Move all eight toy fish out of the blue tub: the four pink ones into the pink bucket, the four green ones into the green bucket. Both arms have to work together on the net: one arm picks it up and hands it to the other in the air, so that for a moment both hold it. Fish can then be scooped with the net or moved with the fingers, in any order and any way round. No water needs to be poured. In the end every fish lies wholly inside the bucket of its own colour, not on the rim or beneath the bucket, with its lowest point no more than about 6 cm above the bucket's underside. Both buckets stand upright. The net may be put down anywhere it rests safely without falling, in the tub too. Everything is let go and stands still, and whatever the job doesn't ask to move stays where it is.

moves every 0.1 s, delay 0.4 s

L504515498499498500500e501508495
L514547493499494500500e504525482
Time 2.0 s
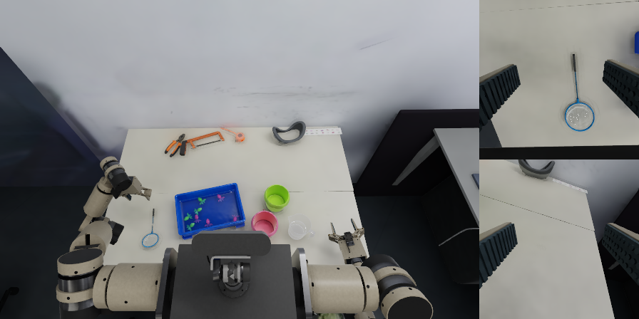C558 R600783353499535594595472511077e597747214 L380781376501600502600499500076e354745336

L521567486498493501500e507536472
L517555484498496501500e506528476
L507523491e502512489
L501505497
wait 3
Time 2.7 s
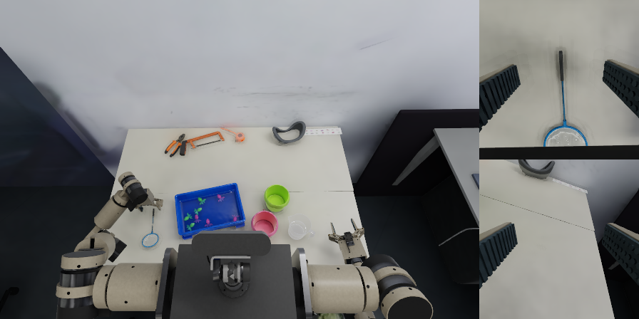C558 R600783353499535594595472511077e597747214 L388803371500600500600500508076e357756327

L500501500500499500460
L500502499500499500460
L500502499500500500460
L500502500500500500466
L500502500500500500481
Re508499500 L500502499500500500491
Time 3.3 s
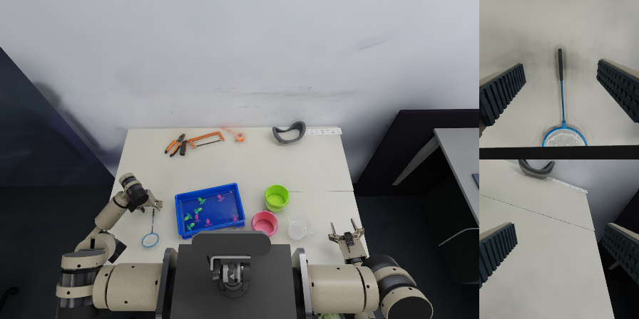C558 R600783353499535594595472511077e597747214 L388804371500600500600500509059e357757326

Re509499500 L500502499
L500502500
L500503500
L500503500e495498500
L500502499e495498500
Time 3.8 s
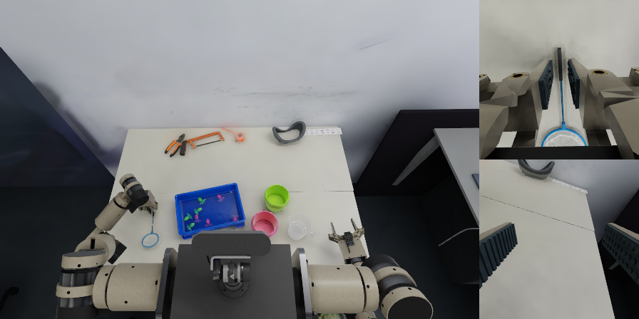C558 R600783353499535594595472511077e599746214 L388805371500600500600500509015e356757325

L499501500
L500502500
L500503500
L500503500
L500502500
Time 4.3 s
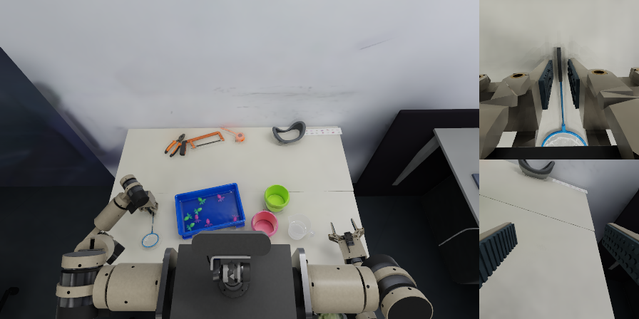C558 R600783353499535594595472511077e599746214 L388806371500600500600500509015e355757325

L500502500
L500502500
L499502499
hold
L500501500
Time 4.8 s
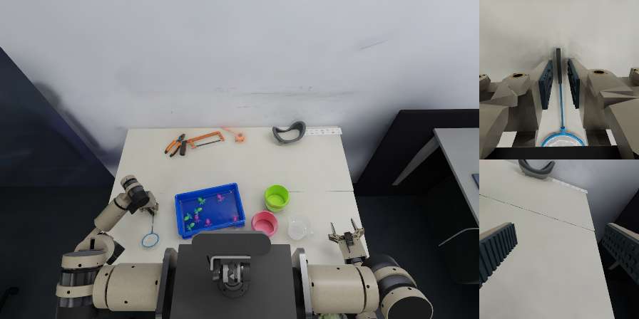C558 R600783353499535594595472511077e599746214 L388807371500600500600500509015e355757325

hold
L500501500
Re506500500 L500502500
Re506500500
L500501500
L500502500
hold
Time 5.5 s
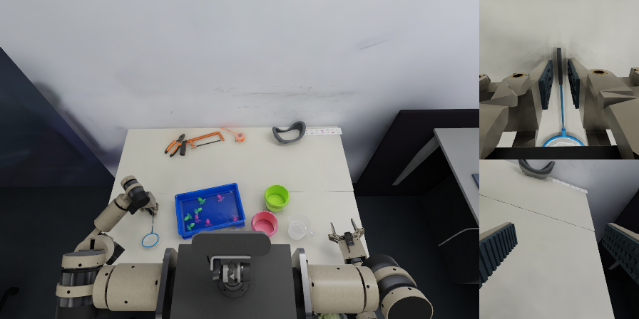C558 R600783353499535594595472511077e599746214 L388808370500600500600500509015e355758324

L500500500
hold
L500496499
L500495498
L500497500
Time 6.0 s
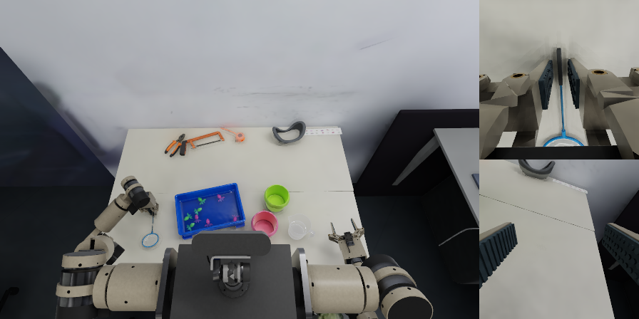C558 R600783353499535594595472511077e601746214 L388809370500600500600500509015e355758324

L500500500
hold
hold
hold
L500501501
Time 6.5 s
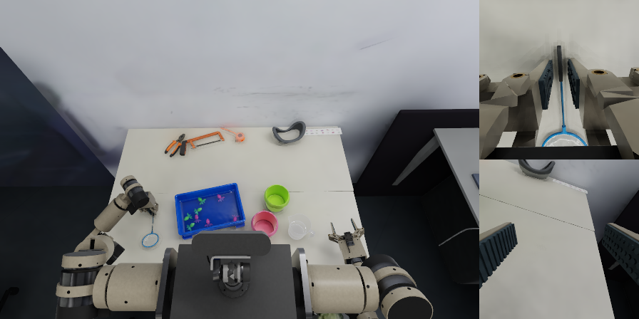C558 R600783353499535594595472511077e601746214 L388807370500600500600500509015e355758324

hold
L500501501
L500502501
hold
L500501500500500500490
L500500500500500500490
L501500500500500500495
hold
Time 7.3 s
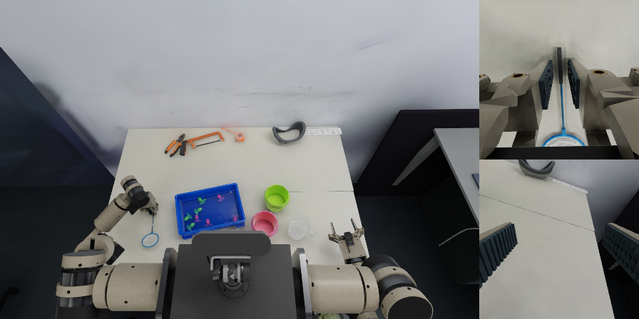C558 R600783353499535594595472511077e601746214 L388808370500600500600500509015e355758324

hold
hold
R500499500500500500466 L500499500
R500498501501500500466 L500498500
R500498501501500500474 L501498501
R500498501501500500492 L501498501
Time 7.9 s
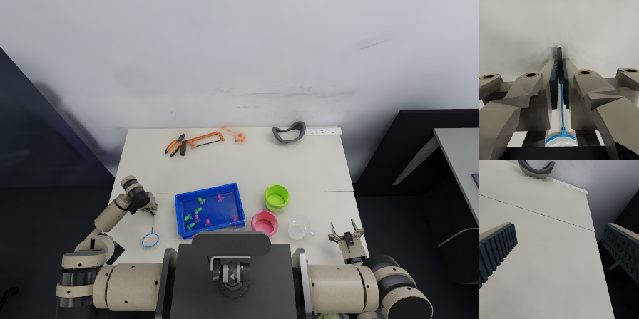C558 R600783353499535594595472511077e601746214 L388808370500600500600500509004e355758324

R500497501 L501498500
R501497501 L501497500
R500497501501500500500 L501497500
R499498501 L501498500
R500498500 L501498500
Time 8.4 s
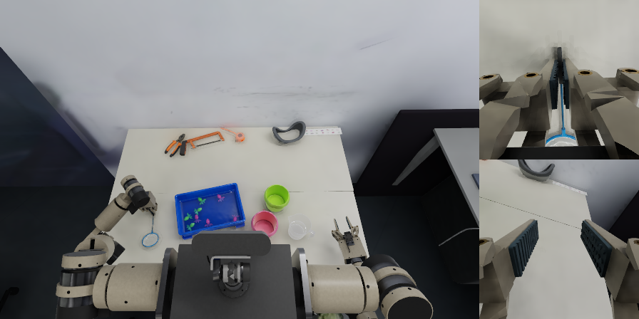C558 R600782353499534594595472511043e600747214 L388807371500600500600500509004e356757325

R500497501501500500500 L501498500
R500497501 L501497500
R500498501501500499500 L501497500
R500498501502500499500 L501498500
R501498501 L501498500
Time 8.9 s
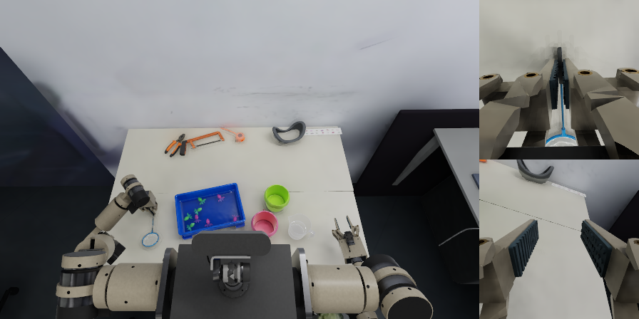C558 R600781353499533595595472511043e599747214 L389806371500600500600500509004e356757325

R501498501e503500500 L501498500
R500498501 L501498500
R499498501 L502498500
R499498502 L502498500
R500498502 L502498500
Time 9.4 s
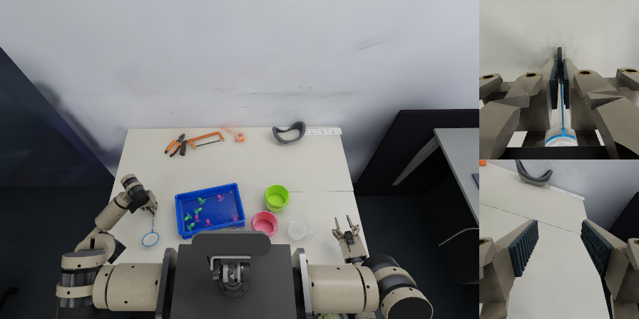C558 R600780354499531595595471510043e596747214 L389805371500600500600500509004e356757326

R500497502 L502498501
R500498502 L501498501e496495503
R499498501501500500500 L501498500e495495503
R499498501 L501498500
R501498502 L502498500
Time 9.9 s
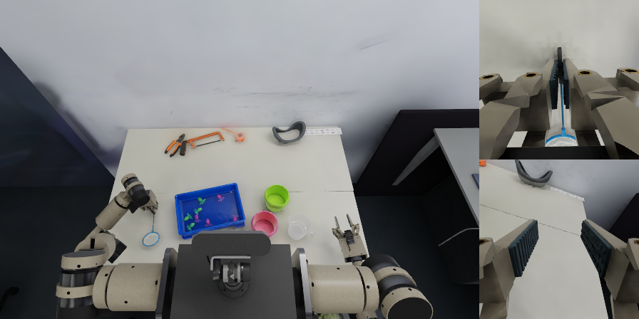C558 R600779355499531595595471510043e599747215 L390804371500600500600500509004e357756327

R500498502 L502498500
R499498501 L501498500
R500498501 L501498500
R500498502 L502498500
R499498502501500501500 L502498500
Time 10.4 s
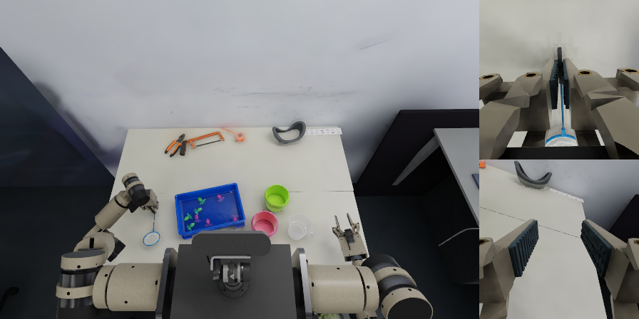C558 R600778355500530595595471510043e599748215 L391803371500600500600500509004e356755328

R499498502 L502498501e496495503
R501498502e509501501 L502498501e495495503
R500497501e510500501
R499498501 L501499500
R500498502 L502498500
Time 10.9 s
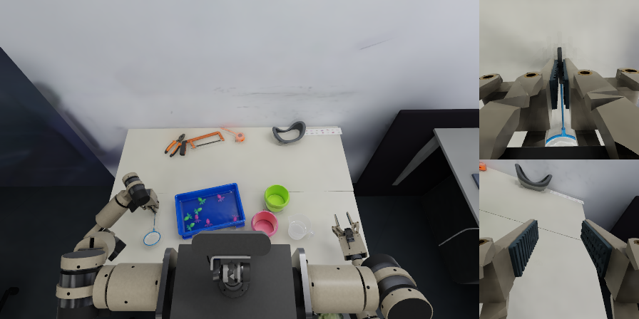C558 R600777356499529596595472510043e601749216 L392802371500600500600500509004e357755328

R500498502 L502498500
R499498502501500499500 L502498500
R499498501 L501498500
R501498501e507500501 L501498500
R500498502e510500502 L502498500e496495503
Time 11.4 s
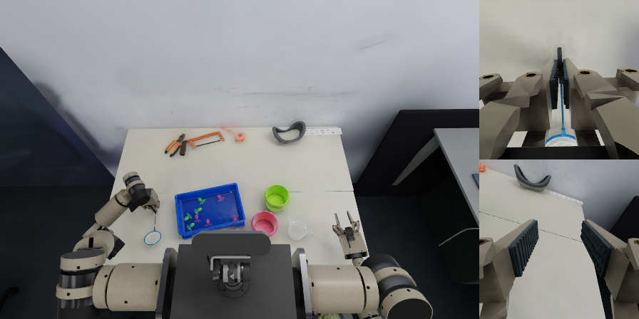C558 R600776357499529596595472509043e604749217 L393801371500600500600500509004e356753330

R499498502 L502498500e495494503
R500498501 L500498501
R500498501 L501498501
R499498502501500500500 L502498500
R499498502 L502498500
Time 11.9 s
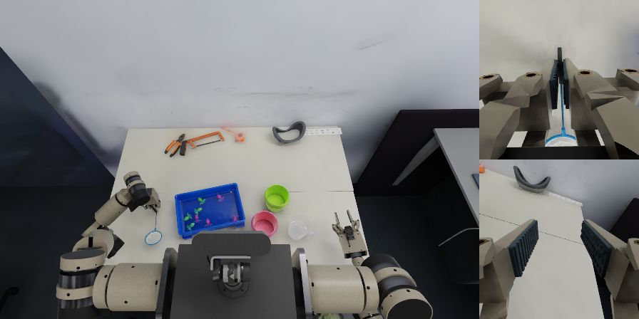C558 R600776358500528596595471509043e605750217 L394800371500600500600500509004e356752330

R501498501e508500502 L502498500
R500498502e510500502 L502498500
R499498502 L501498500
R499497501 L501498500e496495502
R500498501 L502498500e496494503
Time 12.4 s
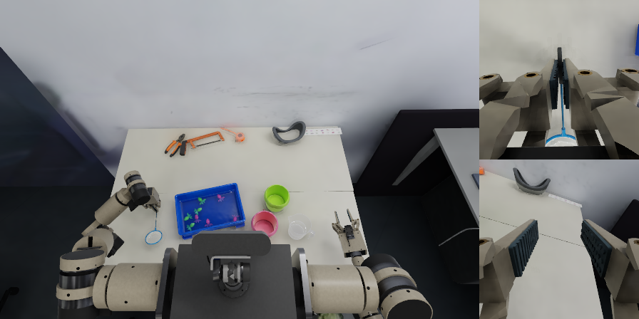C558 R600775359500528596595471509043e606750218 L394799371500600500600500509004e356751331

R500498502 L501498501
R500498502 L501498500
R499498502501500500500 L501498500
R499498502 L502498500
R501498501e507500502 L502498500
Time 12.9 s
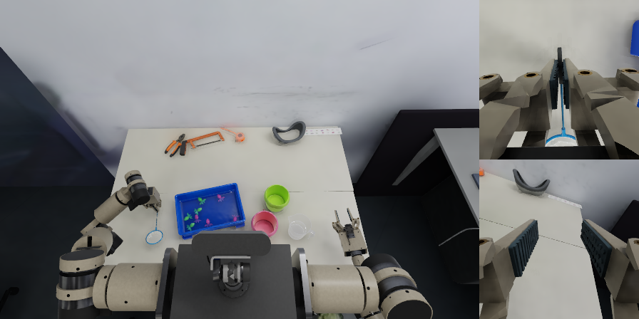C558 R600774360500528596595471509043e609751219 L395798371500600500600500509004e355750332

R500498501 L502498500
R499498502 L502498500
R499498502 L501498501e496495503
R500498501501499500500 L501498501e496494503
R500498501 L501498500
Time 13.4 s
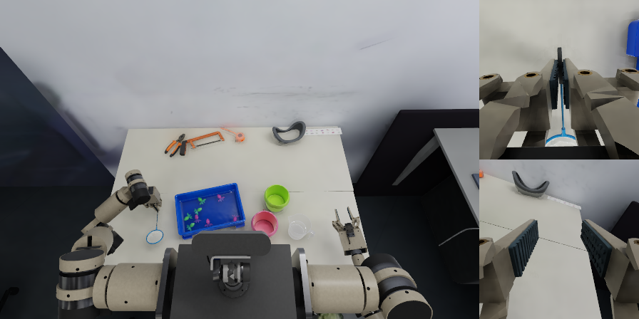C558 R600773360500527596595471508043e611751220 L396797371500600500600500509004e356749333

R501499501
R499498502 L501499500
R499498502 L501499500
R500498502 L502498500
R500498502 L502498500
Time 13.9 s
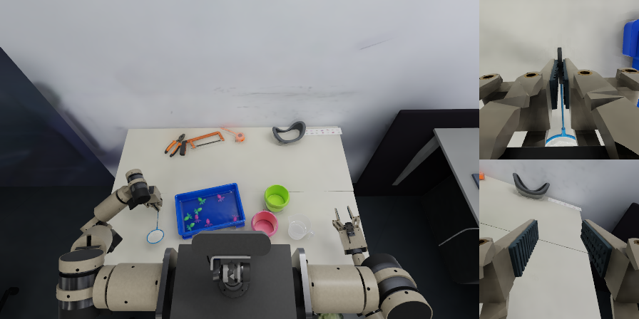C558 R600772361499526597596472509043e612752221 L397797371500600500600500509004e356748334

R499498501501500499500 L502498500
R499498501 L502499500
R501499502e508501504 L502499501e496495503
R500498502e509501504 L502498501e496494503
R499498502 L500498500
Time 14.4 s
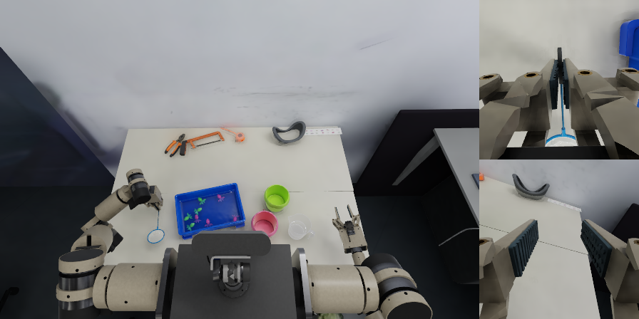C558 R599771362499526597595471509043e614752222 L398796371500600500600500509004e356748335

R499498502 L501498500
R500498502 L502498500
R500498502 L502498500
R499498501501500500500 L502499500
R499498501 L502499500
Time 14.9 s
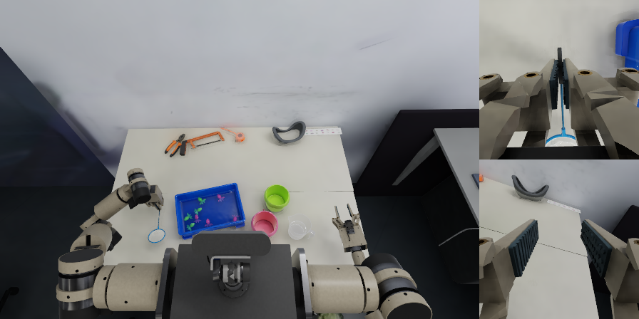C558 R599770363499525597595471508043e616753223 L398795372500600500600500509004e356746336

R501499502e506501503 L502498500
R500498502e507501504 L502498501
R499498502 L502498501
R499498502 L502498500e497495502
R500498502 Le496495502
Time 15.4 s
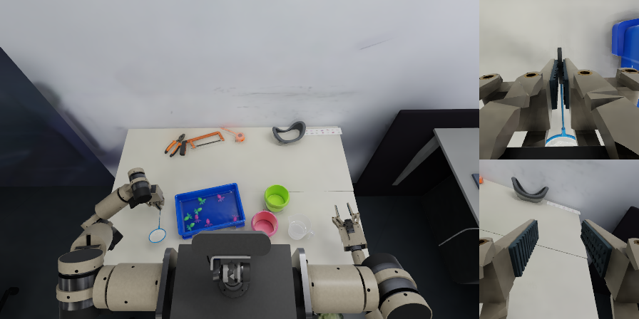C558 R599770364500525597595471508043e616754224 L400794372500600500600500509004e357746337

R500498502 L500499500
R499498501501500500500 L502498500
R499498501 L502498500
R501499502e505501503 L502498500
R500499502 L502498500
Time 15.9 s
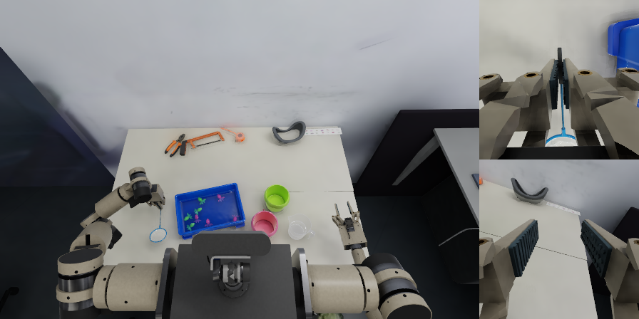C558 R599769365499525597595471508043e619754226 L400794372500600500600500509004e356744338

R499498502 L501499501
R499498502 L501499501
R499498502 L502498500
R500498501501500499500 L502498500
R500498501 L502498500
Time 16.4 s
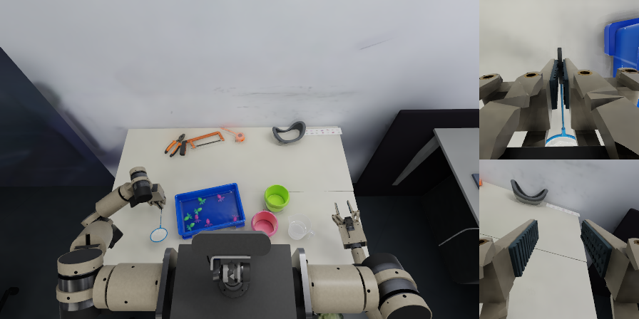C558 R599768366500524597595471508043e619755227 L401793372500600500600500509004e357744338

R500499502e506500504 L502498500
R500498502 L502499500
R500498502 L502499500
R499499502 L502498500
R499498501 L501498500
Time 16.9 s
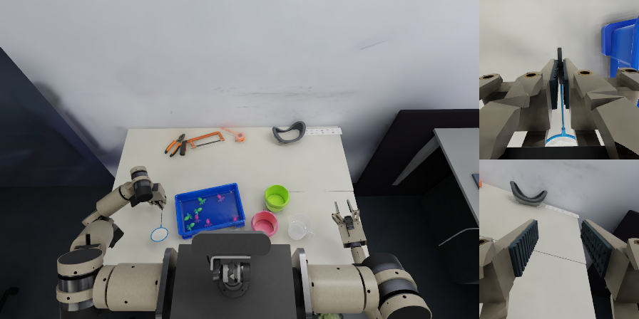C558 R599767367500523597595471507043e620756228 L402792372500600500600500509004e358744339

R500498501 L501498500e498496502
R500498502 L502498500
R499498502501500500500 L501499501
R499498502 L502499501
R501499502 L502498500
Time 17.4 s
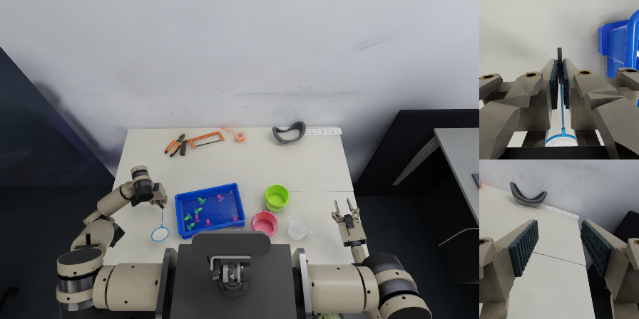C558 R599766368500523597595471507043e622756230 L403791372500600500600500509004e359743339

R500499502 L502498500
R499498501 L502498500
R499498501 L502498500
R500498502 L502499500
R500498502 L501499500
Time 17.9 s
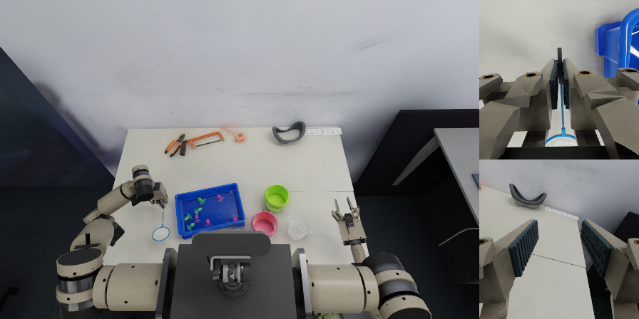C558 R599766369500522598595471507043e622757231 L404790372500600500600500509004e359742340

R499498502501500500500 L501498500
L501498500
R501499501e505499502 L502499500
R500499502e507499504 L502499500
R499498502 L502498501
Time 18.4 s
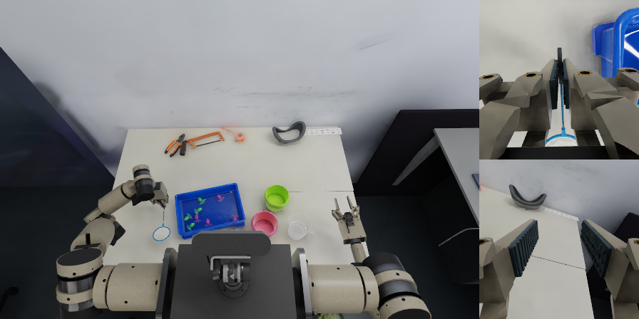C558 R599765370500522598595471507043e623758233 L405790372500600500600500509004e360742341

R500498501 L502498501
R500498501 L502499500
R499499502501500499500 L502499500
R499499502 L502498500
R500499502 L501498500
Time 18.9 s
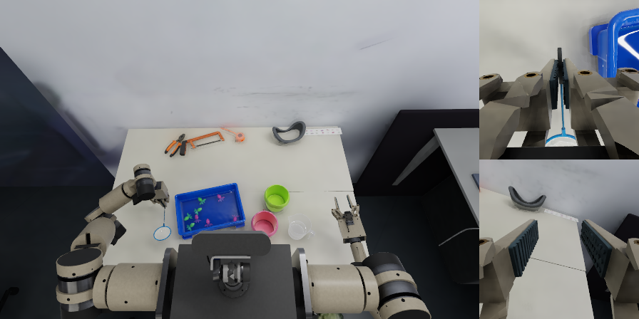C558 R599764370500521598596471506043e624758234 L406789373500600500600500509004e361741342

R500498502 L501499500
R500498502 L502499500
R500498502 L502498500
R500498502 L502498500
R499499501 L502499500
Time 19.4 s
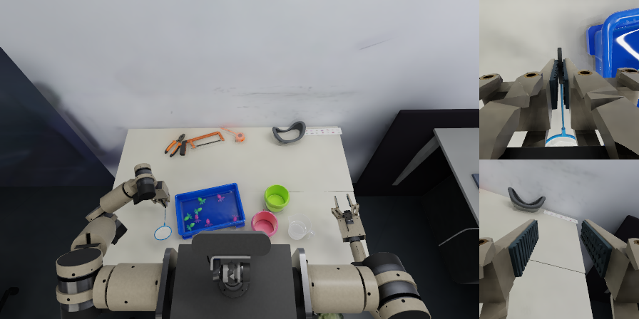C558 R599764371500521598595471506043e624759235 L407788373500600500600500509004e362741342

R499499501501500500500 L502499500
R500498502 L502498501
R501498502e505500504 L502498501
R499498502 L502498500
R499499502 L501498500
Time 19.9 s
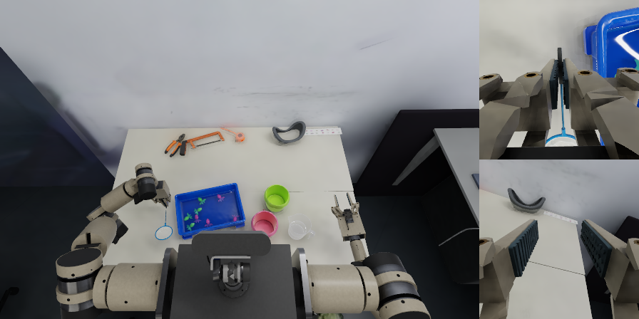C558 R598763372500520598595470506043e625760237 L408788373500600500600500509004e363741343

R500499501 L501499500
R500498501 L502499500
R499498502 L502498500
R499498502501500500500 L502498500
R500498502 L502499500
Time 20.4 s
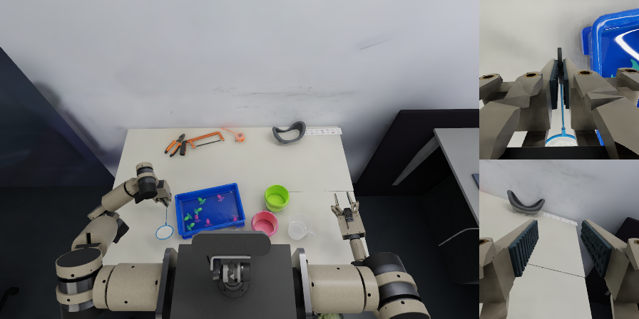C558 R598762373500520598595471506043e626761238 L409787373500600500600500509004e364740343

L502499500e498496502
R500499502 L502498500e498495502
R500499502 L501498501
R499498502 L501499501
R499498502 L502498500
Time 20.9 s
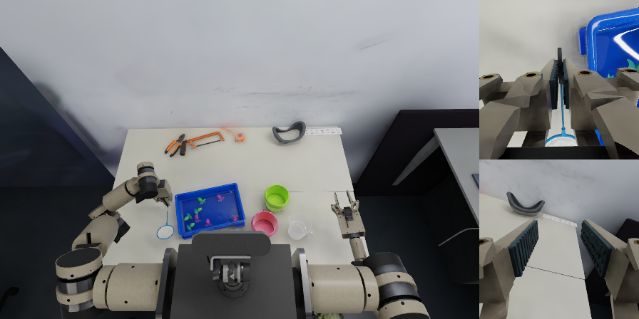C558 R598761374500519598596471505043e626761240 L410786373500600500600500509004e365740344

R500498502501499500500 L502498500
R500498501 L502499500
R500499501 L502499500
R499499502 L502498500
R500498502 L502498500
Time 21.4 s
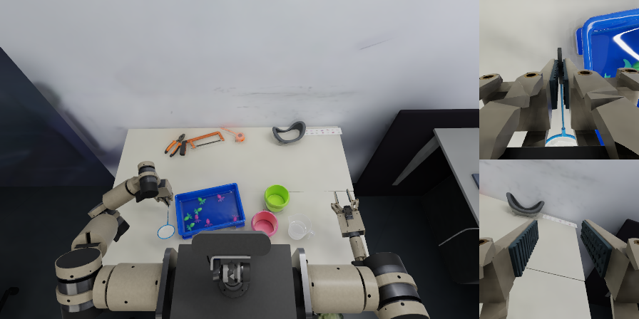C558 R598760375500519598596471506043e626762241 L411785373500600500600500509004e365738345

R500498502 L501498500
R500499502 L501499500
R499499501501500499500 L502499500
R499498501 L502498500
R500499502 L502498501
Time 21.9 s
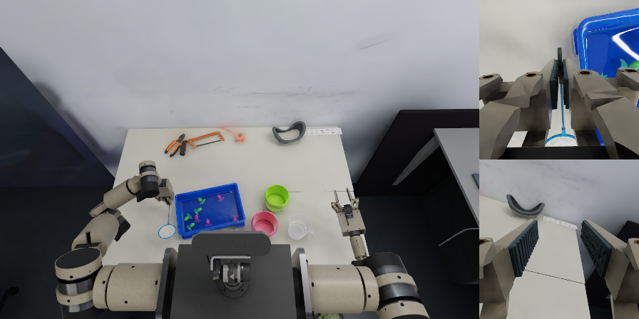C558 R598760376499518598596471506043e627762242 L412784373500600500600500509004e366738345

R500498502 L502498501
R500498502 L502499500
R500499502 L502499500
R499499501 L502498500
R499498501 L502498500
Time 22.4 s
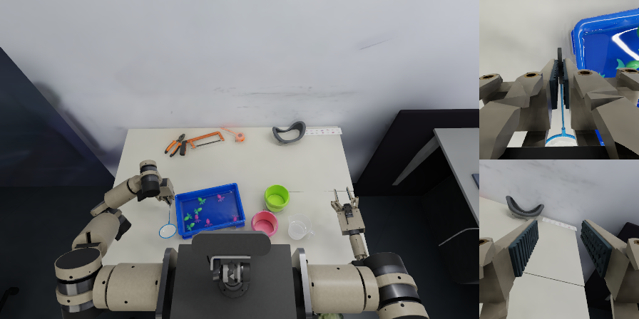C558 R598759377500517599595471505043e627763244 L413784374500600500600500509004e367737346

R500498502
R500498502501500500500 L501499500
L502498500
R500500501 L502498500
R500499502 L502499500
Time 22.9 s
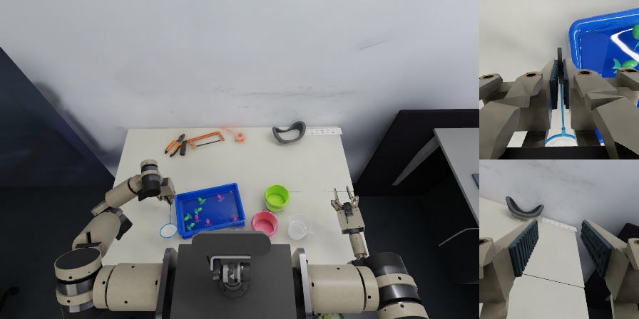C558 R598758378500517598595471505043e627764245 L414783374500600500600500509004e368737346

R500498502 L502499500
R499498502 L501498500
R499499502 L501498500
R500499502 L502499501
R500499501 L502499501
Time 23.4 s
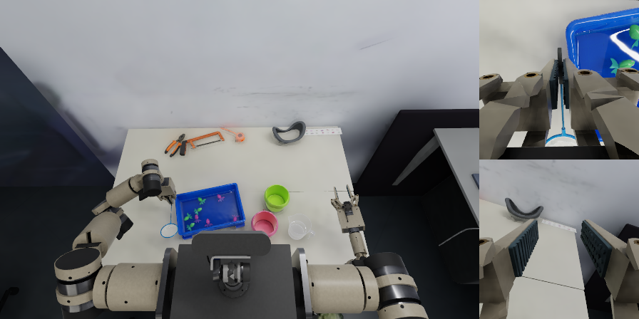C558 R598758379500516599595471505043e627764246 L415782374500600500600500509004e369736347

R499498501501500500500 L502498500
R499498502 L502498500
R500499502e504500505 L502499500
R500499502 L502499500
R500498502 L502498500
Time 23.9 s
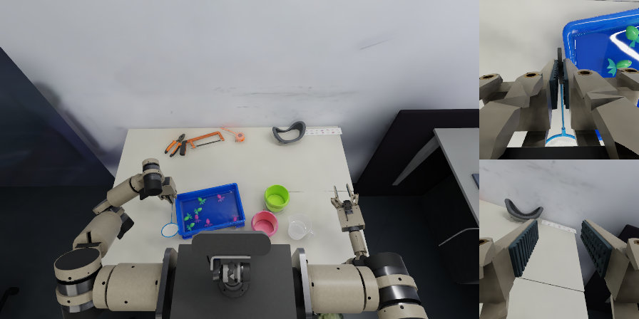C558 R598757380500516599595471505043e627765248 L416782374500600500600500509004e369736347

R500498502 L502498500
L502499500
R499499501501500499500 L501499500
R499499502 L501498500
R500499502 L502498501
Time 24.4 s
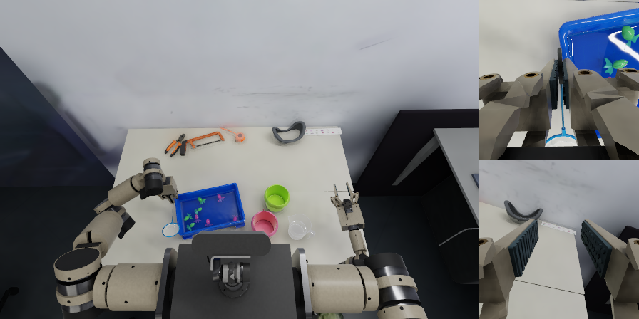C558 R598756381500516599596471505043e628765249 L417781374500600500600500509004e371735348

R500498502 L502499501
R500498502 L502499500
R500499501 L502498500
R500499501 L502498500
R500499502 L502499500
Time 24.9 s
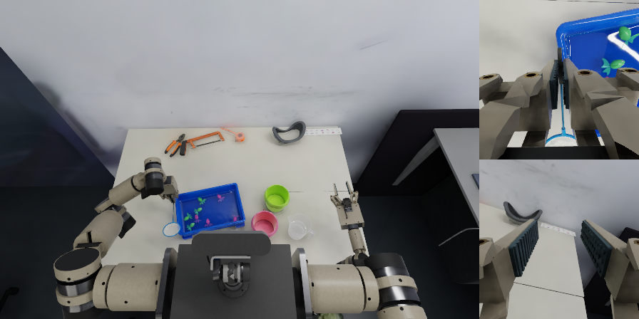C558 R598756382500515599595470504043e628765250 L418780374500600500600500509004e371735348

R499498502 L502499500
R499498502501500500500 L502498500
R500498502 L502498500
R500499501 L502498500
R500499501 L501499500
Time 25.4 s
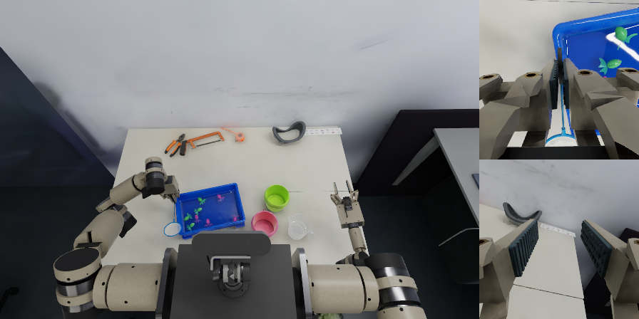C558 R598755383500515599595470504043e628766252 L419780374500600500600500509004e372734349

R500499502 L501499501
R500499502 L502498500
R499498502 L502498500
R499498502 L502499500
R500498502501500500500 L502499500
